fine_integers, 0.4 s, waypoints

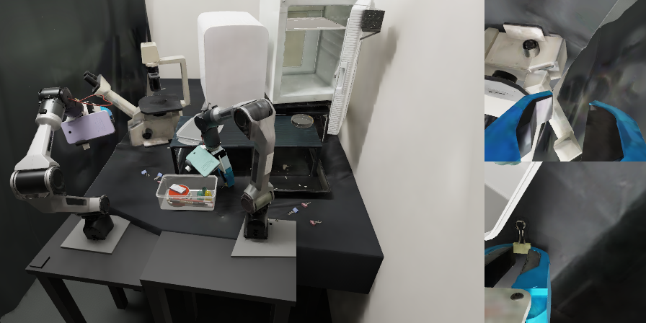R 221 -163 17, 12 -16 -98, 78 62 -1, 16. L 302 317 238, 73 7 -68, -28 94 -20, 34. Camera -714 -240 786, 81 2 -58, 3 -100 1
22058,-16340,1667,12861,26674,-1361,1645,30241,31701,23798,-4355,22743,-897,3392

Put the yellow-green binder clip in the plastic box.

21224,-18161,7457,9736,27047,346,184,30224,31720,23789,-4369,22744,-897,3460
